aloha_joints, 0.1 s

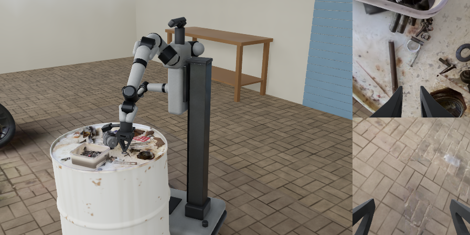R joints 6 15 1 -97 -1 41 1, 579 -295 -87, 71 -17 -68, -1 -97 24, 89. L joints -44 103 -104 -59 83 5 -43, 8 678 65, 8 4 -100, 27 -96 -1, 20. Torso joints 680. Base. Camera -846 2034 794, 38 -86 -34, -91 -40 0
[-0.770, 1.793, -1.821, -1.027, 1.447, 0.082, -0.744, 0.22, 0.113, 0.259, 0.013, -1.693, -0.011, 0.714, 0.019, 0.99, 0.680, 0.000, 0.000, 0.000]

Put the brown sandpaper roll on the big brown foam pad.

[-0.694, 1.749, -1.822, -0.943, 1.516, 0.030, -0.785, 0.23, 0.113, 0.259, 0.013, -1.693, -0.011, 0.714, 0.019, 0.99, 0.680, 0.000, 0.000, 0.000]
